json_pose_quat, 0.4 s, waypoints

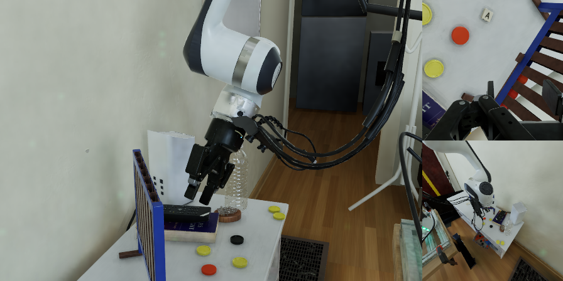R 458 -176 161, 24 49 -84, 19 82 54, 58. Camera 164 537 524, 33 -89 -30, -94 -35 0
{"arm": {"position": [0.458, -0.176, 0.161], "rotation": [0.091, 0.127, 0.950, 0.272], "gripper": 0.058}}

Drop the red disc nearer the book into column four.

{"arm": {"position": [0.440, -0.189, 0.105], "rotation": [-0.045, 0.346, 0.874, 0.337]}}
